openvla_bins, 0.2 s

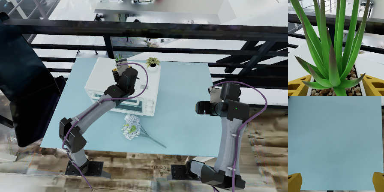R 324 62 749, 1 5 100, 100 4 -1, 79. L -124 -151 817, -28 -69 66, 96 -25 15, 51. Camera 979, 1 -53 -85

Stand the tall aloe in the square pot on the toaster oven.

128 128 128 128 128 128 217 113 115 133 129 128 127 125
